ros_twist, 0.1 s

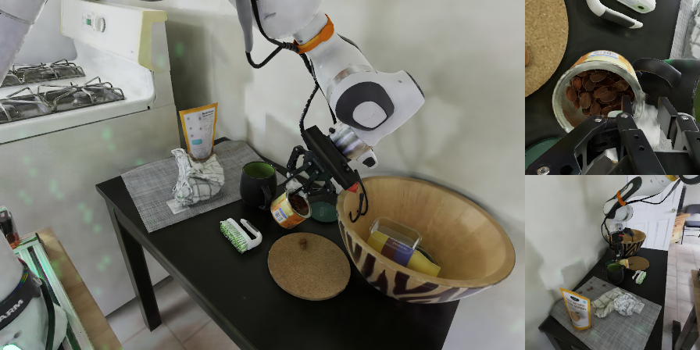R 568 -73 102, -31 51 -80, -2 84 54, 30. Camera 92 -423 513, 61 58 -54, 71 -70 5

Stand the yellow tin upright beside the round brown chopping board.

twist: {linear: {x: -0.001, y: 0.000, z: 0.005}, angular: {x: 0.00, y: 0.00, z: 0.00}}
gripper: {position: 0.030}
